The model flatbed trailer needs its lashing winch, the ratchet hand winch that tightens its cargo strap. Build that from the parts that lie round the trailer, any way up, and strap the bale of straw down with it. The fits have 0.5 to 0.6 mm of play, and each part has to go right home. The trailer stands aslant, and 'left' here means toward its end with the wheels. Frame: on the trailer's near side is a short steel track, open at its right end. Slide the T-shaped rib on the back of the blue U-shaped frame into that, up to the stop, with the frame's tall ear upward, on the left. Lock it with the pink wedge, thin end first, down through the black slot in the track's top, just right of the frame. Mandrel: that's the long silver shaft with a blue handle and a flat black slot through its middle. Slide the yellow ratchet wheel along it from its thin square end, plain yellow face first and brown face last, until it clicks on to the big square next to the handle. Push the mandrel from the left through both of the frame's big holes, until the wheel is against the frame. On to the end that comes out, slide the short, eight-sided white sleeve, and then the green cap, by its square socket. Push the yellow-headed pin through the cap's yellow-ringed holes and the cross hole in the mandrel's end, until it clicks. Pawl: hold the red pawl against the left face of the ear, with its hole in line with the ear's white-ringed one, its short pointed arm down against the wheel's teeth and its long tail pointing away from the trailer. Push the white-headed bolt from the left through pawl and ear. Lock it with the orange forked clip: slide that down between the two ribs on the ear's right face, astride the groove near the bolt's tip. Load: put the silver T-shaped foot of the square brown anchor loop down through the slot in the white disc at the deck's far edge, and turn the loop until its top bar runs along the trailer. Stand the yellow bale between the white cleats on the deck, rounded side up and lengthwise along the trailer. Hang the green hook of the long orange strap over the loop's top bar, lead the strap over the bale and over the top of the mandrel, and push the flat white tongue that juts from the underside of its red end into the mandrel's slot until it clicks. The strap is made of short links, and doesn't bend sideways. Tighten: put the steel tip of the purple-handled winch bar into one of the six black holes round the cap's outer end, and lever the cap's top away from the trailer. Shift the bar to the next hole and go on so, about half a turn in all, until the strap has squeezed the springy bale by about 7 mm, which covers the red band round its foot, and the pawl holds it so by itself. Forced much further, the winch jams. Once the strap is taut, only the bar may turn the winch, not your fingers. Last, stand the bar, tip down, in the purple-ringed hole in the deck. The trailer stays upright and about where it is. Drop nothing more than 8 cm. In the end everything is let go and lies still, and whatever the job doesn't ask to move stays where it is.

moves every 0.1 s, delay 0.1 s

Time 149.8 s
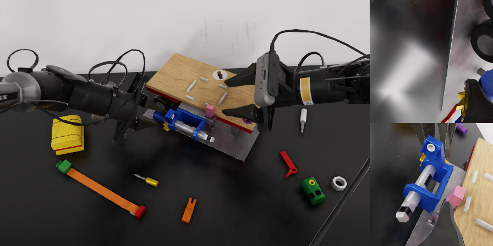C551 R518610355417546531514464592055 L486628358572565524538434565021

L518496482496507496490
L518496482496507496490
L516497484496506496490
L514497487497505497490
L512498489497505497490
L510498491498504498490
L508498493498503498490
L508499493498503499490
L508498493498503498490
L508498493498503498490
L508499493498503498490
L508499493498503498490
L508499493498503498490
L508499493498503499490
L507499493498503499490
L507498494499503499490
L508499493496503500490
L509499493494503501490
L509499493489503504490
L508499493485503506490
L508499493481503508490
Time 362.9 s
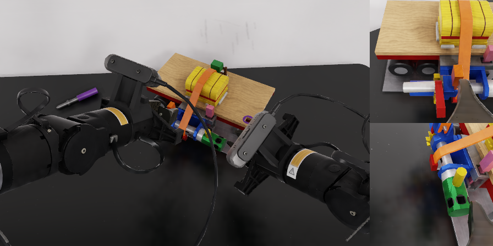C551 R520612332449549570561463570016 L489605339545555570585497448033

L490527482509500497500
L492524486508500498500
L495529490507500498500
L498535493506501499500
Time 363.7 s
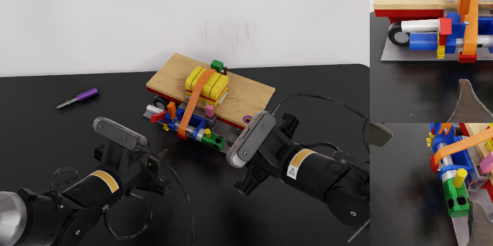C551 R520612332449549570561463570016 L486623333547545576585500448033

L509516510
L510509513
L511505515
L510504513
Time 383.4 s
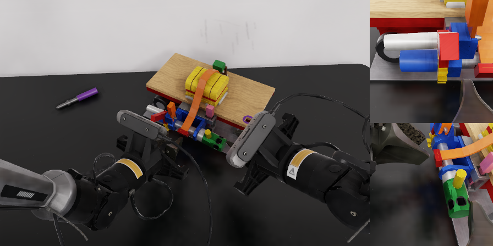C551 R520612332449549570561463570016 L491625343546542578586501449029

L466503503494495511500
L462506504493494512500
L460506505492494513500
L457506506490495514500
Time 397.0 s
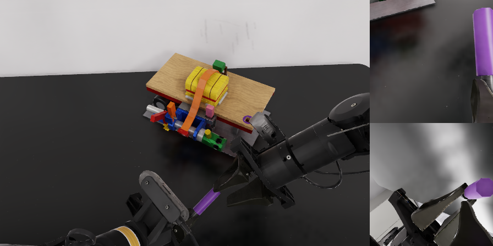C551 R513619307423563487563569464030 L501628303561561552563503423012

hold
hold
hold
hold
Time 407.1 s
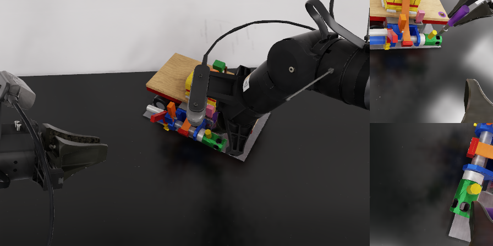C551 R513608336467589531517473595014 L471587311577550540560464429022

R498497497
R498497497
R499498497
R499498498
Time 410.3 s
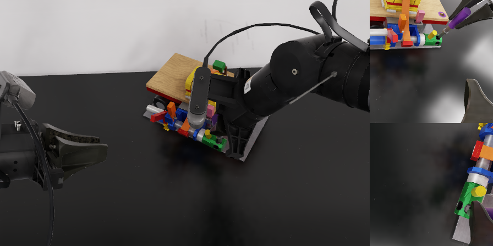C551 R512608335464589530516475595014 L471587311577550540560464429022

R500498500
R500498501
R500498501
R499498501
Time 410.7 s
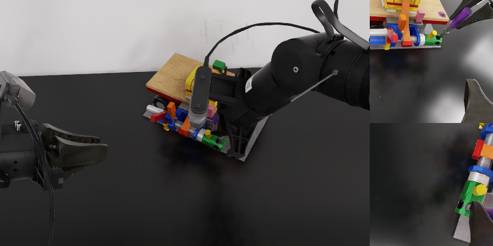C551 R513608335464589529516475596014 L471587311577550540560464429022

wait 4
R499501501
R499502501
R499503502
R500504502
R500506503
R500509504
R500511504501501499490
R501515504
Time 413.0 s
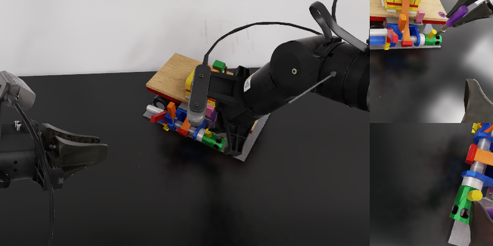C551 R512608336463587531517473595014 L471587311577550540560464429022

R502499497495500501490
R501501498497500500490
hold
R501502500
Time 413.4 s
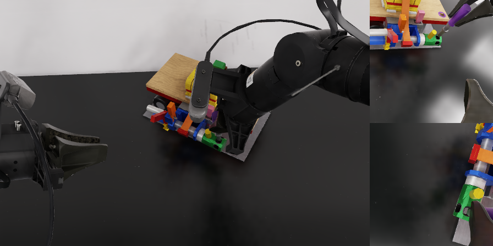C551 R512607336462588528518477596014 L471587311577550540560464429022

R501503500
R500502500
R501502500
R501502500
R501503500
R500502500
R500502500
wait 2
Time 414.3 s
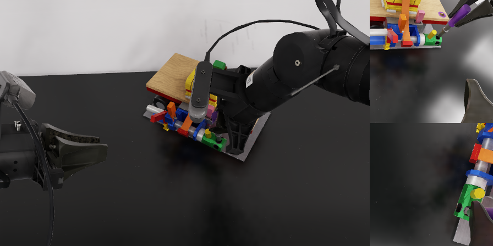C551 R512607335462588528518477596014 L471587311577550540560464429022

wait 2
R500501500
R500502500
R500504501
R500505501
R501506502
R502507502
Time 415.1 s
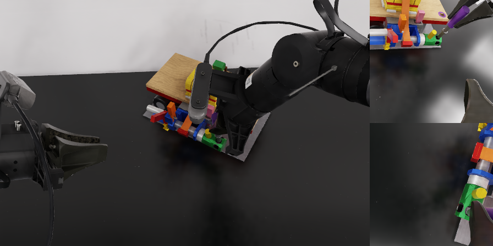C551 R512608335463589527517478596014 L471587311577550540560464429022

R502509503
R502510503
R502509502
R503510502
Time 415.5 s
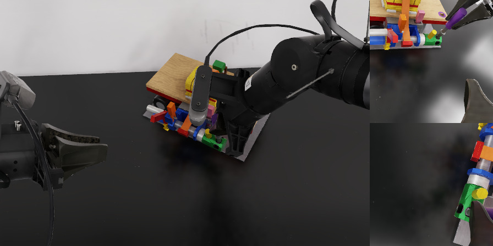C551 R512610336463588528517477596014 L471587311577550540560464429022

R502510502
R502510502
R502510502
R502510502
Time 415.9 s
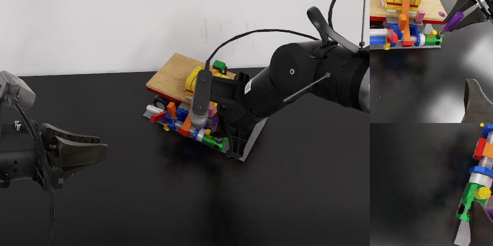C551 R512612337463588528517477596014 L471587311577550540560464429022

R502507501
R502505501
R502503500
R502503500
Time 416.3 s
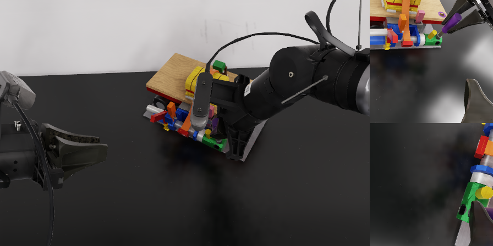C551 R513613337463588528517477596014 L471587311577550540560464429022

R501503500
R501503500
R501503500
R501502500
hold
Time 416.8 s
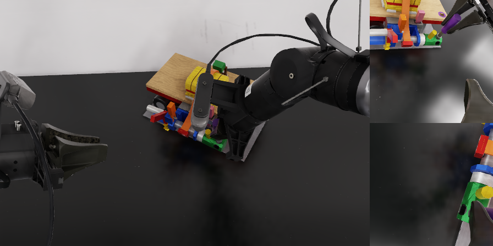C551 R513614337462588528518477596014 L471587311577550540560464429022

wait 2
R499501498502498497490
R498501497505497494490
R496502495510495490490
R495502493514494487490
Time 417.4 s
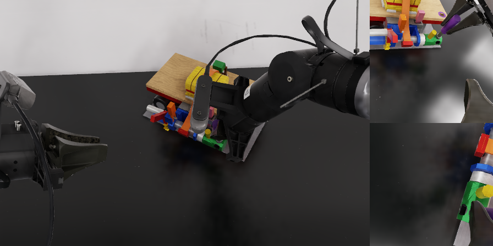C551 R512614337465589531514472595014 L471587311577550540560464429022

R495503492517493485490
R495504491517493485490
R496505492517493484490
R496506492517493484490
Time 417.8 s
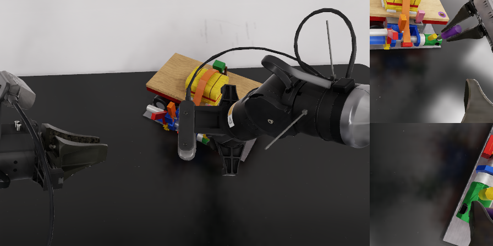C551 R510616334477587544499454589014 L471587311577550540560464429022

R497506492517493484490
R497507493517494483490
R497508494517495483490
R498507495517495482490
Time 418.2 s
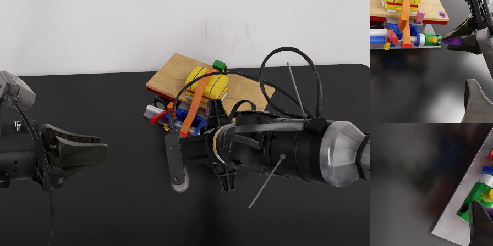C551 R509618332488580559482440578015 L471587311577550540560464429022

R498508496517496482490
R498508496517496482490
R498508496516497482490
R498507497516497483490
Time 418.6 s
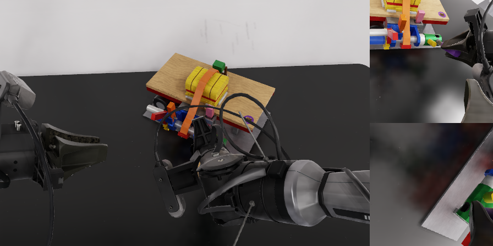C551 R508621330499570571465433566015 L471587311577550540560464429022

R498504496512499488490
R497501496508499493490
R495496491504500497490
R492493487
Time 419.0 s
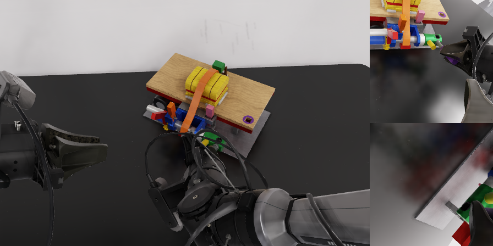C551 R508623329505563577456432559015 L471587311577550540560464429022

R490491483
R488489482
R489489483
R489489484
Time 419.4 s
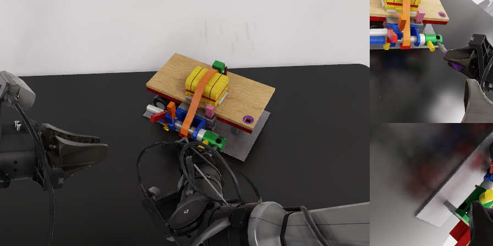C551 R505622324505563577455433558015 L471587311577550540560464429022

R494485492497502506490
R497480500495503511490
R499476505491504516490
R499474509488504519490
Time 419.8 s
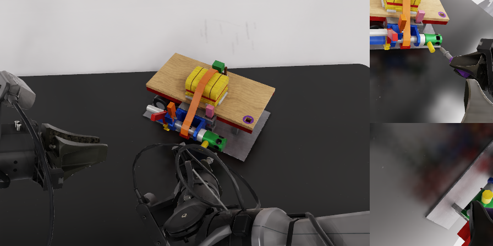C551 R505620322503569573461434564015 L471587311577550540560464429022

R499474510487505520490
R499474510487504520490
R499474510486505520490
R500475511486505520490
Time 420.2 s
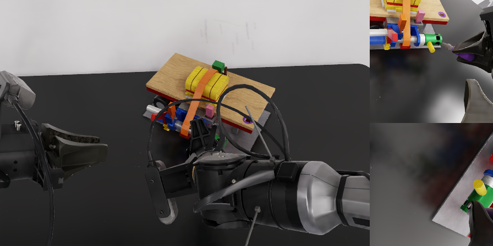C551 R507615325494580560479440577015 L471587311577550540560464429022

R499475512486505520490
R500476513486505520490
R500477514486506519490
R501477514486506519490
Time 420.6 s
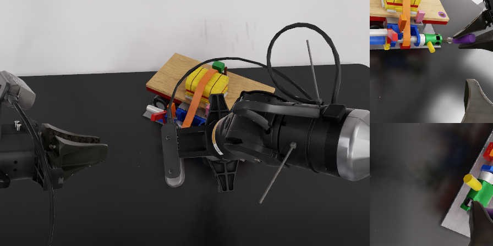C551 R510611329482587545497454589015 L471587311577550540560464429022

R501478514486507518490
R503480513486507517490
R501485508490504512490
R501490507491503509490
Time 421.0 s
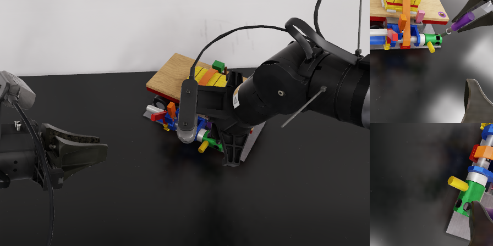C551 R511606333469589534513469594015 L471587311577550540560464429022

R501493507491503508490
R501492508490504508490
R500492506492503507490
R499495505494502506490
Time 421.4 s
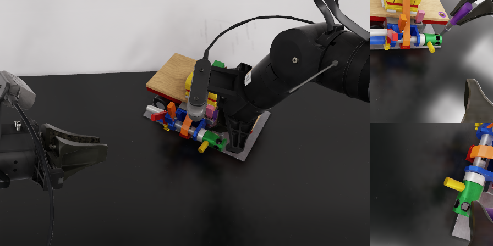C551 R513606336464590526519480596015 L471587311577550540560464429022

R499497505495502505490
R499498504496501504490
R498498503498500502490
R497499502
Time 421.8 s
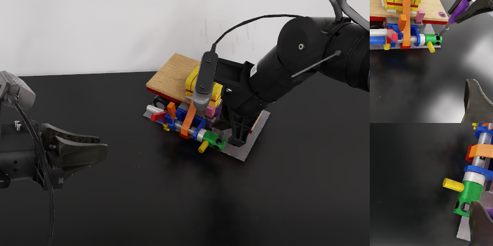C551 R514607337461589523522485596015 L471587311577550540560464429022

R497497501
R497496501
R497496501
R497496501
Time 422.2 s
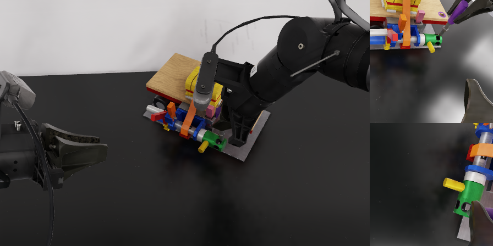C551 R514607337461589522522485596015 L471587311577550540560464429022

R497496501
R497496501
R498497500
R498498499
R499499499
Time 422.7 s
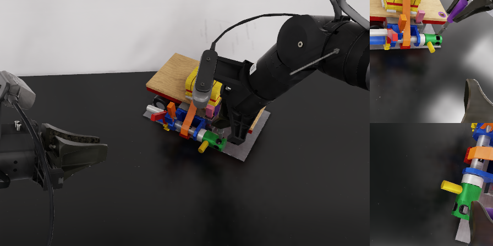C551 R513606338461589523522485596015 L471587311577550540560464429022

hold
hold
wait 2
R502500500499499502490
R504500501497498504490
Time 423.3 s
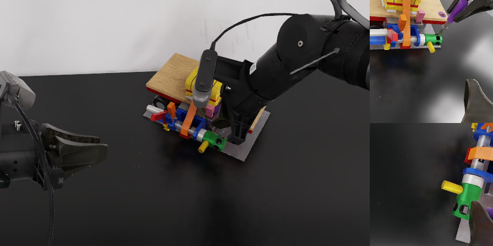C551 R513606337460589522521485597015 L471587311577550540560464429022

R506501502496498505490
R508502503496498506490
R505502502497499504490
R504502501
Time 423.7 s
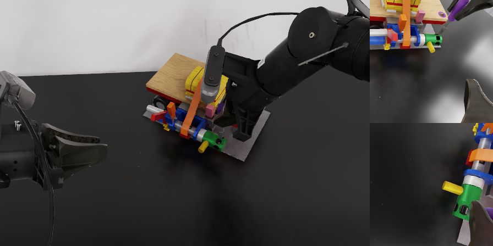C551 R514605338454587518520490597015 L471587311577550540560464429022

R502503499
R503503499
R503503500
R503503500
R502503500
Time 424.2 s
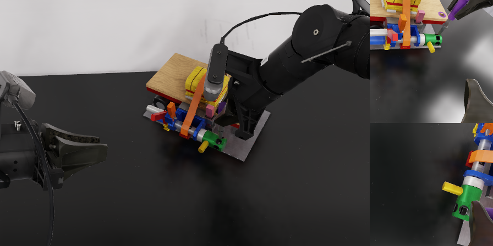C551 R514606338453587518520491598015 L471587311577550540560464429022

R502502499
R501502499
R501502499
hold
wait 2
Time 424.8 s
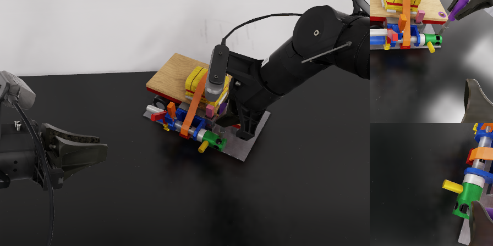C551 R515606338454587517520491598015 L471587311577550540560464429022

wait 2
R500500501
R501501501
R501502501
R501504501
R500505501
R500505502
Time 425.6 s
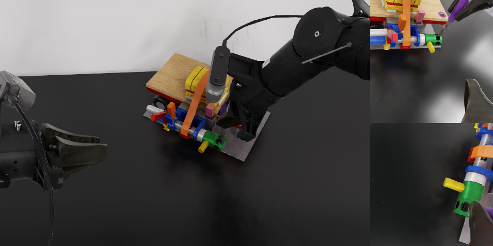C551 R515607338454587517520492598015 L471587311577550540560464429022

R500506503
R500508503
R499511503
R499514502
